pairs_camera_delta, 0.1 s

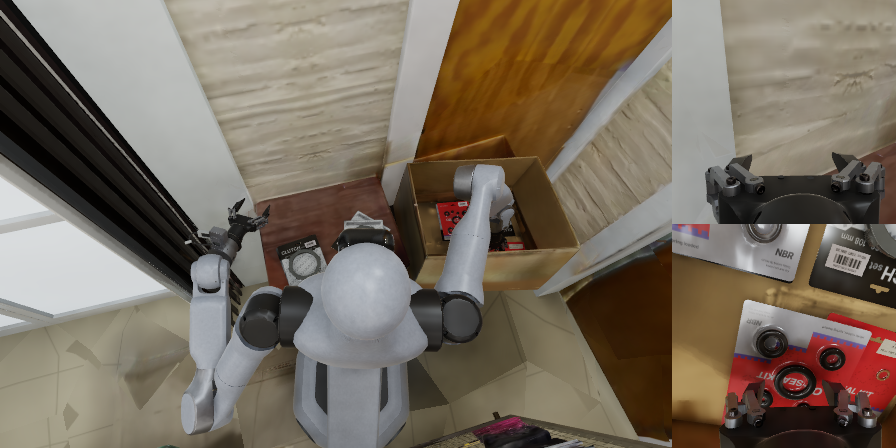R 614 141 1403, 25 70 67, 94 -35 2, 66. L -260 -71 1175, 29 -69 67, 96 24 -17, 90. Camera 1165, -2 -45 -89

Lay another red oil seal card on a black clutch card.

R: position x=+1 y=-1 z=+1 rotation rx=+0.2 ry=+0.1 rz=+0.1 grip=-3
